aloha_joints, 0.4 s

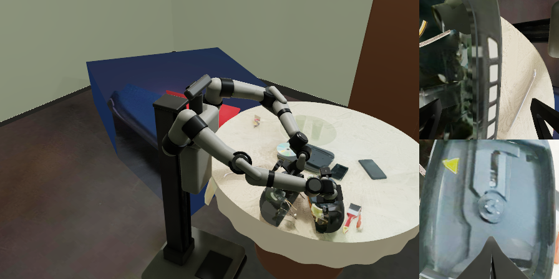R joints -59 -2 -29 -36 -16 -15 -84, 627 39 135, -14 56 -82, 90 42 14, 0. L joints -71 32 -72 -91 16 46 -96, 407 64 127, -61 -17 -78, -79 7 60, 89. Torso joints 579. Base. Camera 712 -1231 1241, -37 74 -56, 89 45 0
[-1.234, 0.563, -1.251, -1.582, 0.286, 0.795, -1.671, 0.99, -1.021, -0.026, -0.501, -0.631, -0.287, -0.270, -1.461, 0.00, 0.579, 0.000, 0.000, 0.000]

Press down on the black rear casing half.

[-1.286, 0.541, -1.345, -1.538, 0.390, 0.749, -1.597, 0.99, -1.017, -0.043, -0.467, -0.614, -0.324, -0.281, -1.460, 0.00, 0.579, 0.000, 0.000, 0.000]
